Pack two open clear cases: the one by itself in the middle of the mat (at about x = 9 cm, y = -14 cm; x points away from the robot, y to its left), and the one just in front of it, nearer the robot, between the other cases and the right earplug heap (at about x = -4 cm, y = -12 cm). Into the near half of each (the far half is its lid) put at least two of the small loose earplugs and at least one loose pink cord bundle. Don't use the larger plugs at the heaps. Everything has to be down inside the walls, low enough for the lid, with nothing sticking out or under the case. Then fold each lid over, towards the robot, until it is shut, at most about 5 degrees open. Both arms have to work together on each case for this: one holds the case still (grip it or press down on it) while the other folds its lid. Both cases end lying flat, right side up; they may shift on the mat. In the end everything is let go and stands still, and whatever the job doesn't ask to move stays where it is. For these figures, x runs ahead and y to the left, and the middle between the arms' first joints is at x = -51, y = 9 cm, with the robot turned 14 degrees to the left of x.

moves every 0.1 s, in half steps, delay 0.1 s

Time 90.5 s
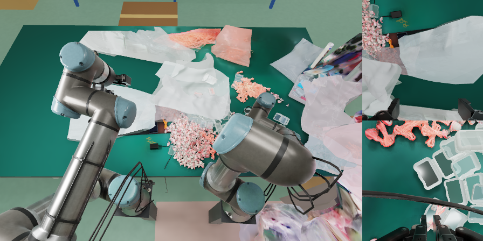C560 R595761378500600500477500597013 L437666387502589545400500505087

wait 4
R500510500
R500520500
R502528500
R502526500
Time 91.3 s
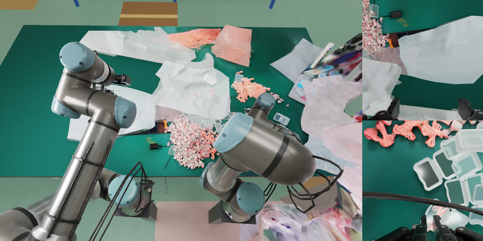C560 R594762378500600500477500597013 L437666387502589545400500505087

R502518500
R502512500
R502506500500498500514
R502502500500498500508
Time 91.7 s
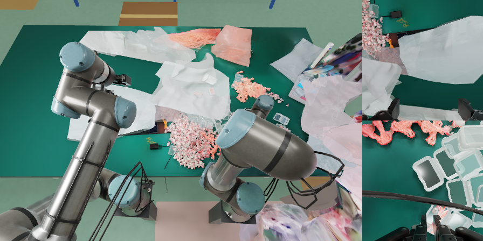C560 R594765378500600500477500597013 L437666387502589545400500505087

R502500500500500500508
R500500500500500500508
hold
hold
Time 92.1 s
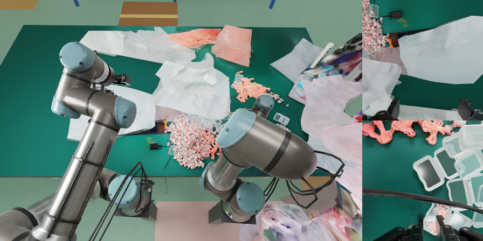C560 R595765378500600500477500597022 L437666387502589545400500505087

hold
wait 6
R500478500
R500458500
R500442500500500500540
